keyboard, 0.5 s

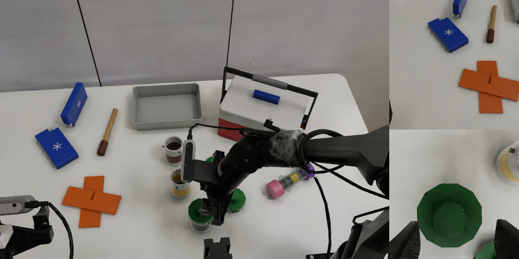R 24 793 384, -34 94 3, 6 -1 100, 53. L -322 653 288, -10 53 84, 99 1 12, 100. Camera 919, 0 81 59, 100 0 0

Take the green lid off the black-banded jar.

R> a5 f15 x1
